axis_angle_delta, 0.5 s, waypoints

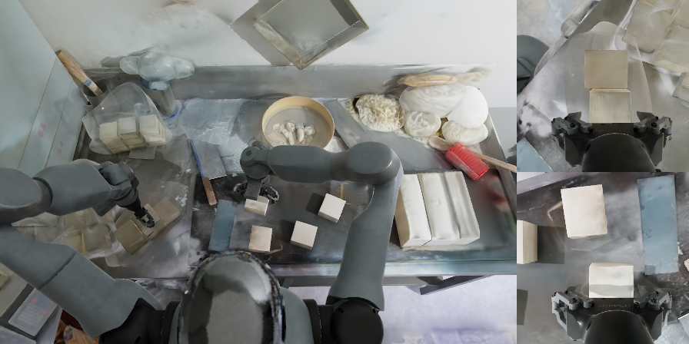R 444 -35 64, -1 0 -100, 27 96 0, 102. L 369 362 110, 0 0 -100, 73 69 0, 100. Camera -30 -33 1236, 45 0 -89, -1 -100 0

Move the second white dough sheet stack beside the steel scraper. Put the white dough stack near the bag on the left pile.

right position: -0.4 -8.1 4.8; rotation: 0.12 -0.21 -0.97 3.2; gripper: 10.2
left position: -1.8 -12.5 3.7; rotation: -0.01 -0.03 1.00 10.6; gripper: 10.2
